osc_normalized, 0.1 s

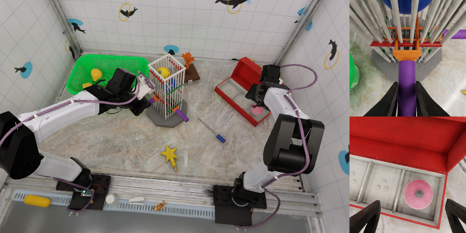R 397 -399 129, 50 -29 -81, -54 -84 -3, 72. L 306 87 157, 46 -47 -76, -71 -70 0, 18. Camera -156 -47 829, 52 2 -85, 8 -100 2

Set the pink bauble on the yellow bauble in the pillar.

[0.002, 0.004, 0.003, 0.000, 0.000, 0.000, -0.49, 0.000, 0.000, 0.000, 0.000, 0.000, 0.000, 0.99]
